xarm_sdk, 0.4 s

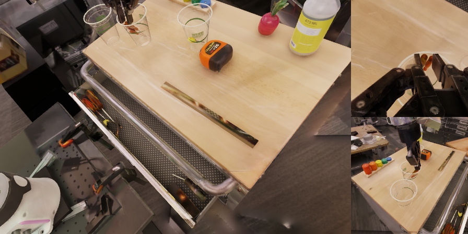R 523 146 120, -23 -11 -97, -46 89 1, 22. Camera 320 -372 451, 20 46 -86, 71 -68 -20
arm.set_servo_cartesian([522.9, 146.4, 119.9, 179.6, -15.1, -152.6])
arm.set_gripper_position(211)

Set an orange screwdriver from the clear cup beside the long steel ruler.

arm.set_servo_cartesian([523.0, 147.0, 119.5, 179.5, -15.0, -152.6])
arm.set_gripper_position(4)
